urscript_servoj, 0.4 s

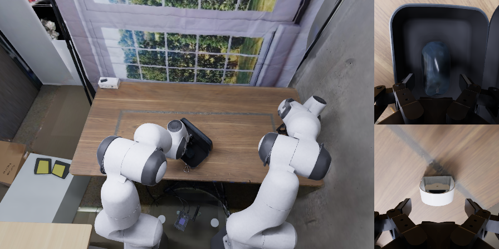R joints -8 26 -24 -108 16 116 -38, 500 -515 123, -18 18 -97, -72 -69 1, 85. L joints -10 14 -13 -144 -9 169 -103, 472 51 65, 15 -15 -98, 70 -68 21, 72. Camera -112 33 1251, 53 1 -85, 3 -100 1
servoj([-0.1444, 0.4602, -0.4110, -1.8802, 0.2730, 2.0329, -0.6714]) # right
rq_move(0) # right
servoj([-0.1669, 0.2465, -0.2281, -2.5115, -0.1642, 2.9455, -1.7991]) # left
rq_move(39) # left

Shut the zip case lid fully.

rq_move(1) # right
servoj([-0.0637, -0.1351, -0.2283, -2.5971, -0.3736, 2.5529, -1.6727]) # left
rq_move(0) # left
